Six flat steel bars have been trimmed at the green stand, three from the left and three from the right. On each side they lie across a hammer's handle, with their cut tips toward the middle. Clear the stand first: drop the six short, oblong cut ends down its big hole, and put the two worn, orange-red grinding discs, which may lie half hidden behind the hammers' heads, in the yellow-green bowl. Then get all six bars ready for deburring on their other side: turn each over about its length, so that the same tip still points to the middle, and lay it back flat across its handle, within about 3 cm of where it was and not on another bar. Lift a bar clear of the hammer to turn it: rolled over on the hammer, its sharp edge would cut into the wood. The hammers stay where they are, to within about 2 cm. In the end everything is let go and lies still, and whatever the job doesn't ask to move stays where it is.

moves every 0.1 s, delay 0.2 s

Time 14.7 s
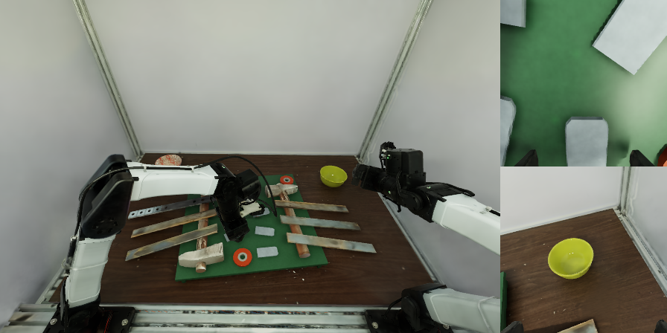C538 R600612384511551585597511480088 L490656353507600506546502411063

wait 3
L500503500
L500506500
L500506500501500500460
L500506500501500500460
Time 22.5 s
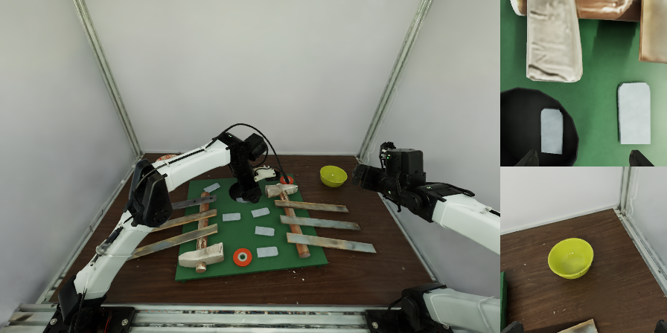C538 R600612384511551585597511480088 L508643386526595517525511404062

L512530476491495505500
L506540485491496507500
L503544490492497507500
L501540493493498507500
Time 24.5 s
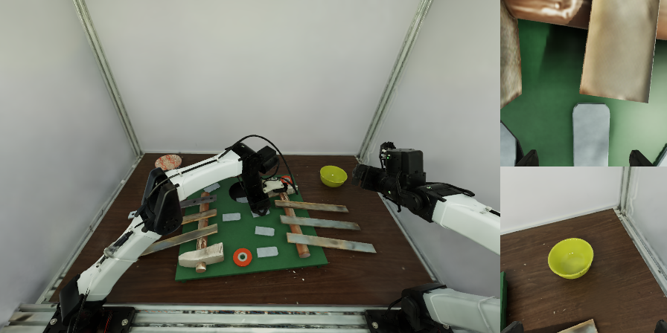C538 R600612384511551585597511480088 L513653377520598510531503405062

L501497497
L501497498
L500497499
L499497500
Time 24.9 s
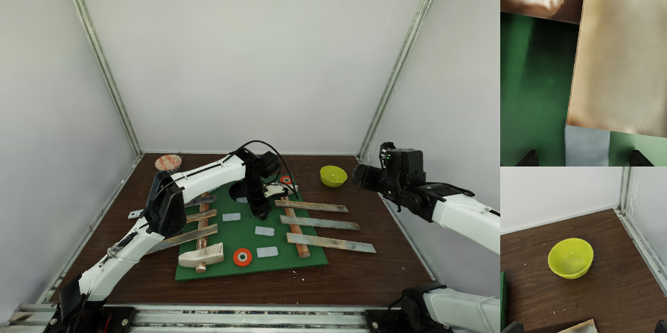C538 R600612384511551585597511480088 L513657376518598508531502405062

L499498501
L499498501
L499498501
L499498501
L499498502
L499498502
L499498501
L500498501
L500498501
L500498501
L500501502
L500503501
L500503501501500500460
L500503501501500500460
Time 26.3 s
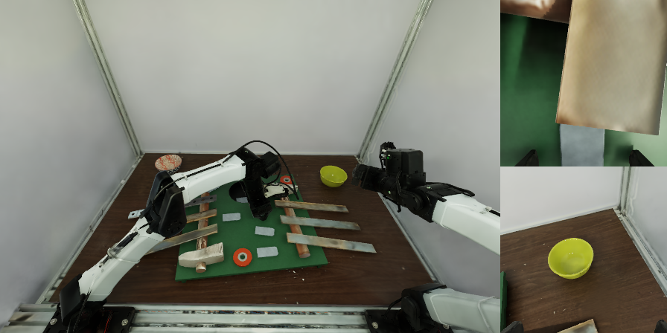C538 R600612384511551585597511480088 L513656376518598507530501405062

L500502501501500500463
L499502500500500500484
L499502500500500500484
L499502500500500500484
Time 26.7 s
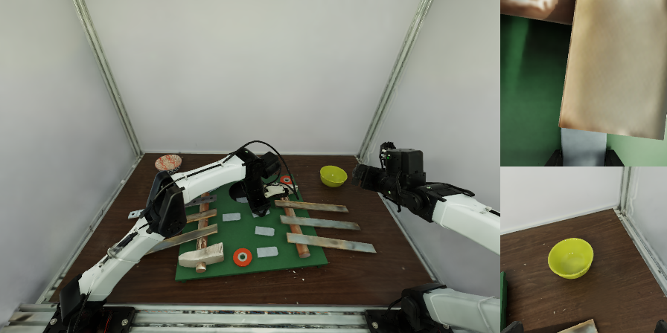C538 R600612384511551585597511480088 L513657376518598508530502405029

L499484500502500498490
L499466500503500496490
L493460511506501494490
L487454524508503493490
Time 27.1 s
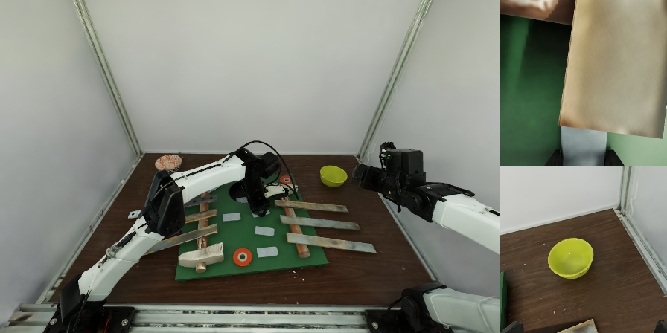C538 R600612384511551585597511480088 L513657376519598508530502405029

L487455526509504492490
L484464538511505492490
L483476542511506493490
L487484538510508493490
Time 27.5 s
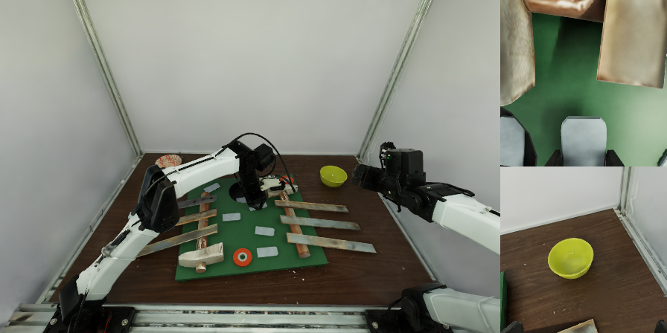C538 R600612384511551585597511480088 L509649382522597512530505405029

L488489540511509493490
L489490539511509493490
L491489537511509493490
L497483529510508493490
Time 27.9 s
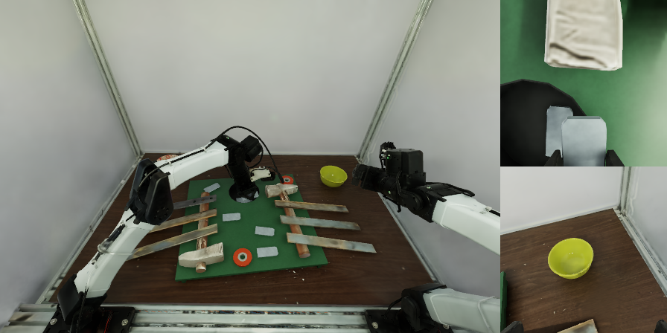C538 R600612384511551585597511480088 L503650392525596516527509404029

L500486524509507493490
L502491518508506494490
L502495516507506495490
L502493515507505495490
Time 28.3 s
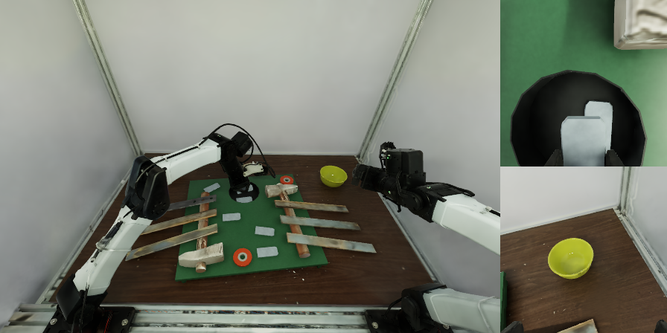C538 R600612384511551585597511480088 L498651401528594520524513404029

L504487516507505495490
L502488516507504495490
L501488515506503495490
L502490515506503495490
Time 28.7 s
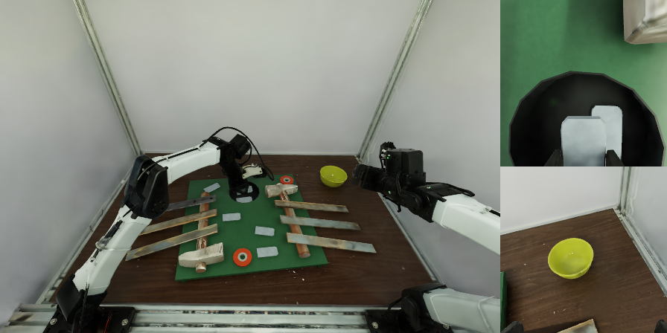C538 R600612384511551585597511480088 L498654403530593521521515403029

L502491513505503496490
L503490511505503496490
L504490508504503497490
L504491507504503497490
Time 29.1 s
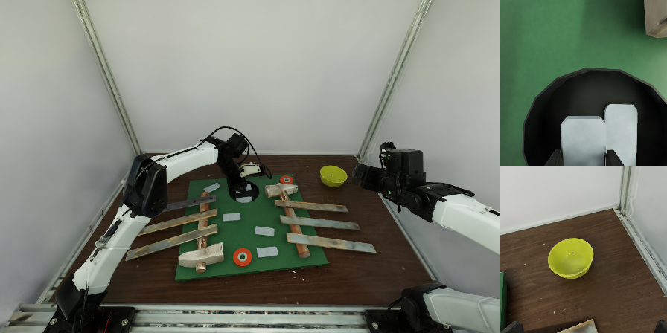C538 R600612384511551585597511480088 L497654406532592523520517404029

L505491505503502497490
L504491505503502497490
L504492505503502497490
L503492505503502498490
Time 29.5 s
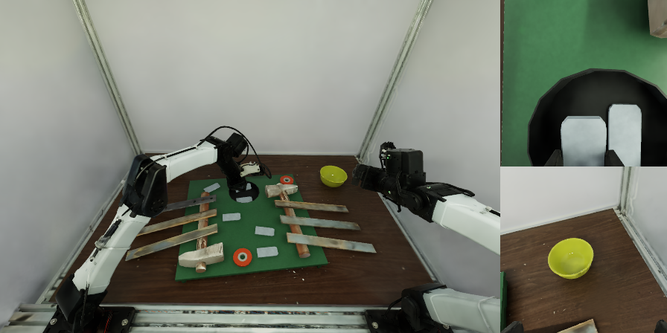C538 R600612384511551585597511480088 L497654406532592523520517403029

L503493504502501498490
L502494503
L502494502
L502494502
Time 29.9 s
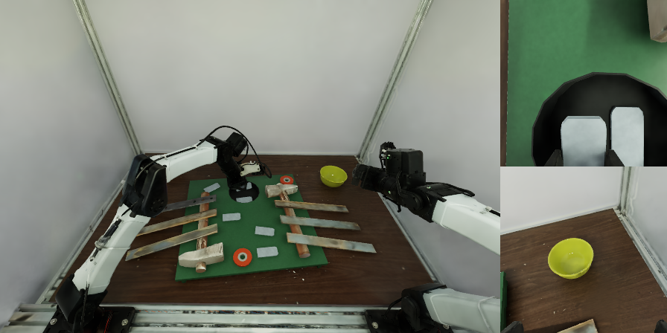C538 R600612384511551585597511480088 L498654407534591523518518403029

L502494502
L501494502
L501494502
L501496501
L500497501
